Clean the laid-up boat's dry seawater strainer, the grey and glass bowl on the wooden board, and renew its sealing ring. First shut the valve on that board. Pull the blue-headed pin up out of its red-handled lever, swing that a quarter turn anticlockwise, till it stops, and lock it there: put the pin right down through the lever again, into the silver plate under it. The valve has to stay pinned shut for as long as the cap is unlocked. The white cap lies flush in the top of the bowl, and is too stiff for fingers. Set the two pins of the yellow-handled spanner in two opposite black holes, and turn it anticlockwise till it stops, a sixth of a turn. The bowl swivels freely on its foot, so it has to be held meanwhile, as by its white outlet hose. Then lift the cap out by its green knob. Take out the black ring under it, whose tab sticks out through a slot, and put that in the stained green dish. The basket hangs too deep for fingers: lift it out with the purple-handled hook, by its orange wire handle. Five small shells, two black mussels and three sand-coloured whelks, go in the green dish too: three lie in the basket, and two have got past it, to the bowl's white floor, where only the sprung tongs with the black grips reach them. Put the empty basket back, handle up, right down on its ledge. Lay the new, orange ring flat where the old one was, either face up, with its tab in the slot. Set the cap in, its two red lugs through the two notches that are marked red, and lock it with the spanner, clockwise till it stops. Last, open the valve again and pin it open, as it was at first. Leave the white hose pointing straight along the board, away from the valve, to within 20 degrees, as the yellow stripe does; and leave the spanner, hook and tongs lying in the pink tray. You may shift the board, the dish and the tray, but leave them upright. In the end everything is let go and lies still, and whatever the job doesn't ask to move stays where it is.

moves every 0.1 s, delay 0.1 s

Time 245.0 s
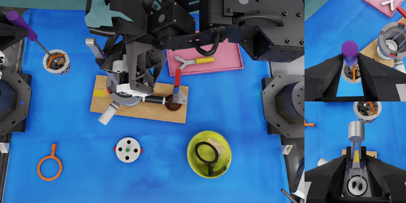C578 R482589287427568504505499600021 L452576296550571550570500429015

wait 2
R505504501501507502500
R511508501501513504500
R515513501502517504500
R517517501503517504500
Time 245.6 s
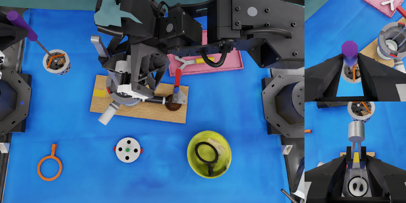C578 R484588287425565512516501599021 L452576296550571550570500429015

R511514501503511502500
R506511502503504500500
R505522504503504496500
R506535504502506494500
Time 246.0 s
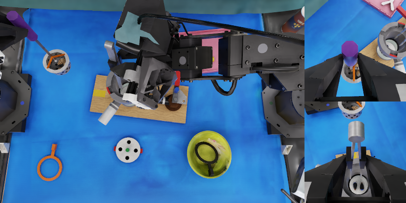C578 R487591287424562522528500596021 L452576296550571550570500429015

R505542502502508495500
R502545501502508495500
R500546501502505496500
R500545502503502496500
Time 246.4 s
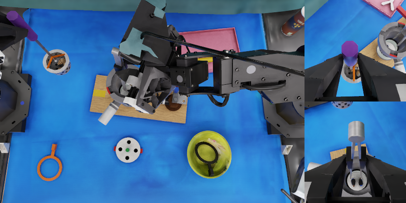C578 R489599288427562529537500593021 L452576296550571550570500429015

R500534502503500496500
R500533501502500495500
R501531502502500496500
R501534502501500496500
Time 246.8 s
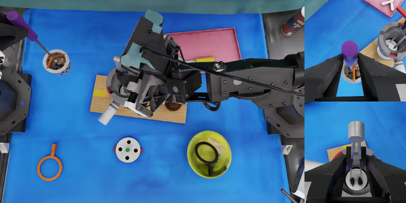C578 R489605288428562530538499593021 L452576296550571550570500429015

R501530501501500496500
R501526502501500497500
R500526503502500497500
R499526502502500497500
